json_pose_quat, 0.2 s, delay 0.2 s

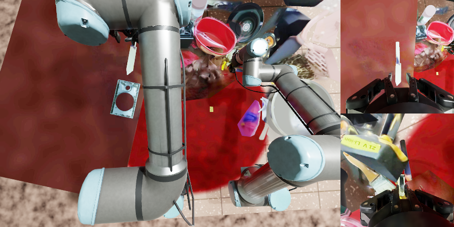R 715 -162 21, 17 -6 -98, -94 30 -18, 19. L 678 383 391, -1 1 -100, -22 -98 -1, 50. Camera 373 246 896, 6 -2 -100, -5 -100 1
{"right": {"position": [0.715, -0.162, 0.021], "rotation": [0.048, -0.588, 0.804, -0.075], "gripper": 0.019}, "left": {"position": [0.678, 0.383, 0.391], "rotation": [0.003, -0.994, 0.108, 0.007], "gripper": 0.050}}

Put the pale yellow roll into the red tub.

{"right": {"position": [0.700, -0.155, 0.051], "rotation": [0.045, -0.588, 0.804, -0.078], "gripper": 0.000}}
